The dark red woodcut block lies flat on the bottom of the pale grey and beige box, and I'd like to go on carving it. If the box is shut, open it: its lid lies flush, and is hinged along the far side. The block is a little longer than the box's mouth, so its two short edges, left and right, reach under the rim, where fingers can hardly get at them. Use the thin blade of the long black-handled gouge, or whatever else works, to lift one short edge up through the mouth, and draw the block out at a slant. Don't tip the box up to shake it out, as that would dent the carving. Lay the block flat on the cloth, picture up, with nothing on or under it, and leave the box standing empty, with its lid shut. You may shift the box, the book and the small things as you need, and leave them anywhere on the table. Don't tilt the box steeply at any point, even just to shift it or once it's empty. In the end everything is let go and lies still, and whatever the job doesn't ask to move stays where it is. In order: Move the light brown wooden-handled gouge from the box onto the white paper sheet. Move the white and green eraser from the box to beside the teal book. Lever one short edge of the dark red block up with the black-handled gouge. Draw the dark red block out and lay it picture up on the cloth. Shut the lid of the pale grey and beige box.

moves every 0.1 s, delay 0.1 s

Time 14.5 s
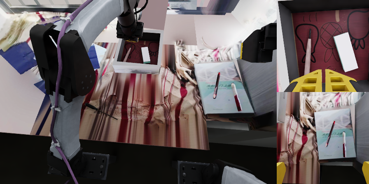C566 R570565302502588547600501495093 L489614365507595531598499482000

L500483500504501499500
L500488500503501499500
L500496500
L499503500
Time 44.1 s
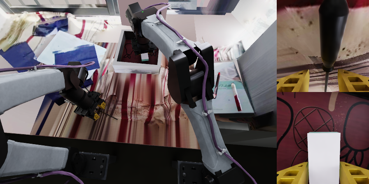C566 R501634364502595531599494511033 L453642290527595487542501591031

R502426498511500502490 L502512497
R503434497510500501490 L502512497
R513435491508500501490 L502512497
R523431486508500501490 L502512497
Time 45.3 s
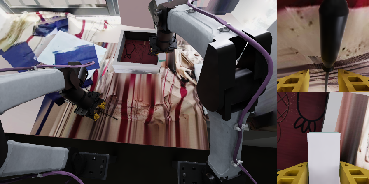C566 R521625354503596527600495508033 L453642290527595487542501591031

R523458498510495504490 L502512497
R525464496510495504490 L502512497
R529470491508495504490 L502512497
R531476493508496503490 L502512497
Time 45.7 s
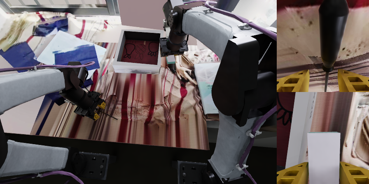C566 R531626351500597526600498508033 L453642290527595487542501591031

R526481498509496503490 L502512497
R517491500509495502490 L502512497
R511497503509495502490 L502512497
R505487507510495502490 L502512497
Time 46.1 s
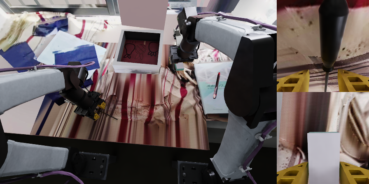C566 R541635346499597523600499508033 L453642290527595487542501591031

R503488510510496502490 L502512497
R503491510509496501490 L502512497
R504497507507497501490 L502512497
R504497505505497501490 L502512497
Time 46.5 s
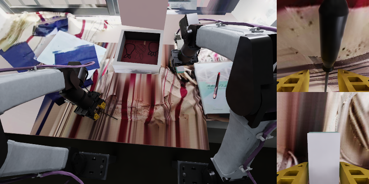C566 R542638347498597526600500509033 L453642290527595487542500591031

R504498506505497500490 L502512497
R502496505505497500490 L502512497
R501492505505497500490 L502512497
R501494504505497500490 L502512497
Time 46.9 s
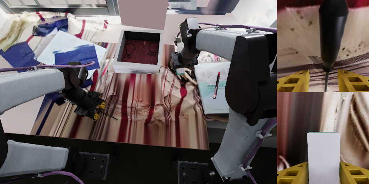C566 R542641347498597526600500509033 L453642290527595487542500591031

R501497504505497500490 L502512497
R501498505505497500490 L502512497
R501501505504497500490 L502512497
R501504505504497500490 L502512497
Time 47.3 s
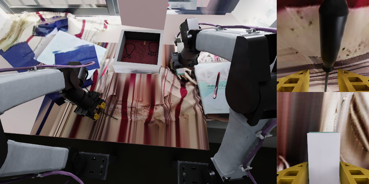C566 R542641347497596526600500509033 L453642290527595487542500591031

R501505505504497500490 L502512497
R501505505504497500490 L502512497
R501504505504497500490 L502512497
R501504505504497500490 L502512497
R501504505504497500490 L502512497
R501504505504497500490 L502512497
R501504505504497500490 L502512497
R501504505504497500490 L502512497
R501504505504497500490 L502512497
R501504505504497500490 L502512497
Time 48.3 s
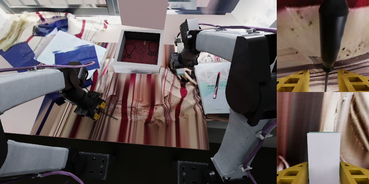C566 R542642347497596527600500510033 L453642290527595487542500591031

R501504505504497500490 L502512497
R501504505504497500490 L502512497
R501504505504497500490 L502512497
R501504505504497500490 L502512497
R501504505504497500490 L502512497499502500484
R501504505503497500490 L502512497499502500484
R501504505503497500490 L501512496498502500491
R501504505503497500490 L501512496
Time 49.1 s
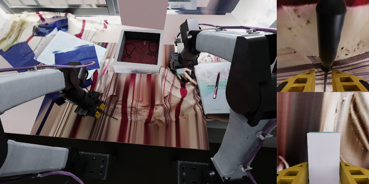C566 R542642347497596527600500510033 L453642290528595487542500591016

R501504505504497500490 L501512496
R501504505504497500490 L501512496
R501504505503497500519 L501512496499502501485
R501504505503497500519 L501512496499502501485
R501504505503497500518 L500509496
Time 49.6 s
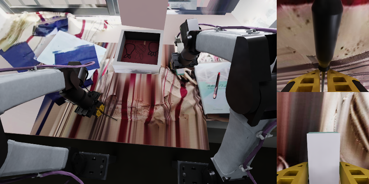C566 R542642348497596528600500510042 L453642290528595487542500591003

R500500500500500500500 L500500500500500500500
hold
hold
hold
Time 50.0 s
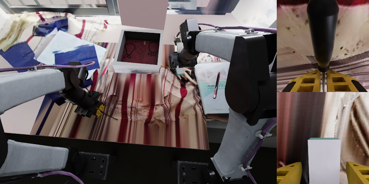C566 R542642349497595530600500510051 L453642290528595488541500591003

R501501498500498500500 L500506498499501501498
R503503497500497500500 L501511496
R502503497500497500500 L500511496
R502503497 L500511496
R502503496 L500511496
R502503496 L500511496
R502489497501498500500 L500496496501504501498
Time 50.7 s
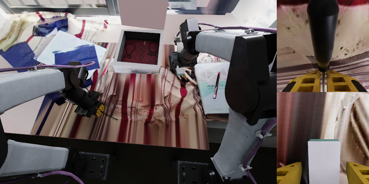C566 R542642349497595530599500510051 L453642290528595488541500591003

R502476498 L500481496503507501498
R502463499503498500500 L501468497505509501498
R502450501504498500500 L501456499507511502498
R500438505505498500500 L501456505508513502498
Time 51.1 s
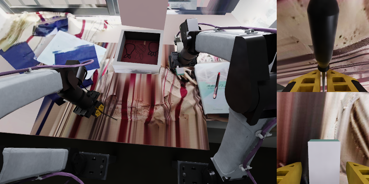C566 R542642349497595530599500510051 L454637290528595490544496590003

R498428508507498500500 L502460507508515502498
R496431509510493502500 L501469508510518503498
R495440505511489504500 L502474510512521503498
R494450502511484506505 L502477515515523503498
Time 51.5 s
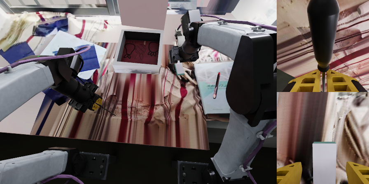C566 R541635351496595531599501512051 L456626293528596496554487583003

R495456502512481507505 L503478521518524503498
R495459502513480508500 L504479525520524504498
R493459504514479508500 L505479528521524504498
R491457507516479509500 L506478533523524503498
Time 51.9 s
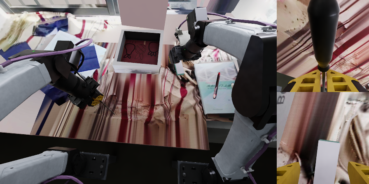C566 R541633350485594532597507525055 L458621297529596502569478569003

R489455509517478509500 L506477537525524503498
R489456508517478509500 L506477539526525503498
R489456508518478509500 L507476540527525503498
R488458508518478509505 L508475541527525503498
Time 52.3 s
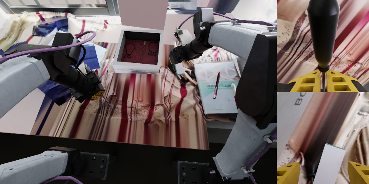C566 R540632352472590534590513541055 L460617303530595511581469550003

R488460507517478509505 L509474542527525502498
R488462507517478509500 L510474542527525502498
R488465507516477509500 L512475542527525501498
R488467508516477509500 L513476542527526500498
